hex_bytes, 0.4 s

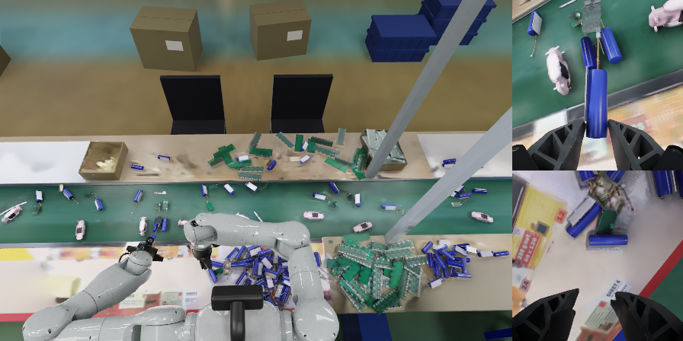R -211 1206 359, -10 98 -19, 49 -11 -87, 36. L -457 1276 448, -17 79 58, 91 35 -21, 21. Camera 1340, 1 83 56, 100 -1 0

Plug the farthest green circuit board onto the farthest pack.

8008008008008008008AEA86922A1681D6BE4F7FFF
